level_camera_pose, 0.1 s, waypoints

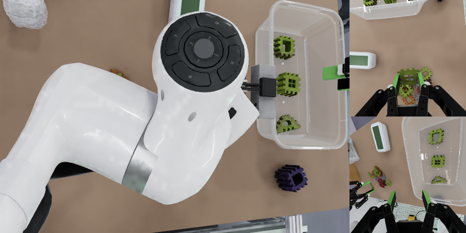R 518 494 129, -41 91 0, 90 40 -16, 67. L 246 566 86, 36 93 2, 3 1 -100, 47. Camera 721, 36 93 9, 93 -36 0
R630623282459591500590540484067 L561641271536593502503501400047

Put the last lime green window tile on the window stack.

R618621276437578499576561478066 L568635270558582502510495401007
